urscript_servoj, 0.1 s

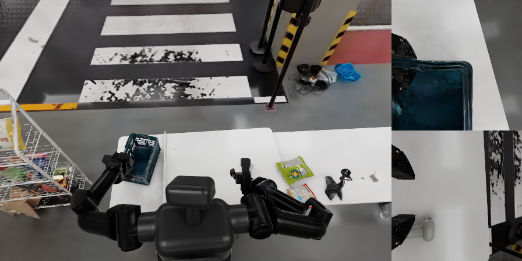R joints 15 -67 21 -128 -81 16 -50, 383 -299 203, 67 -6 -74, -9 -100 0, 53. L joints -35 56 -50 -85 150 -7 73, 439 382 137, 1 3 -100, 96 -28 0, 14. Camera -190 -1 1524, 56 -4 -83, -8 -100 -1
servoj([0.2648, -1.1629, 0.3696, -2.2403, -1.4131, 0.2720, -0.8663]) # right
rq_move(112) # right
servoj([-0.6155, 0.9692, -0.8801, -1.4866, 2.6264, -0.1144, 1.2801]) # left
rq_move(218) # left

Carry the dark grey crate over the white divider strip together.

servoj([0.2496, -1.1521, 0.3762, -2.2641, -1.4116, 0.2865, -0.8939]) # right
rq_move(109) # right
servoj([-0.6176, 0.9743, -0.8846, -1.4858, 2.6343, -0.1116, 1.2761]) # left
rq_move(255) # left
